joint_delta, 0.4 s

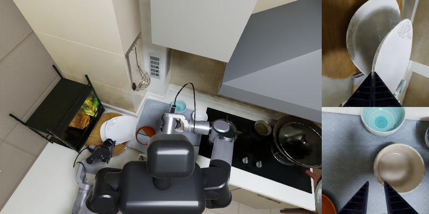R joints -76 -37 69 -104 -45 92 5, 439 -86 92, 49 -14 -86, -21 -98 3, 29. L joints 31 32 15 -146 41 58 -2, 303 290 104, 71 -12 -69, 68 -9 72, 4. Camera -93 18 1225, 51 -2 -86, -1 -100 2

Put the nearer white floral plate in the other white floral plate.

R500500500500500500500501 L495458505555452483498496
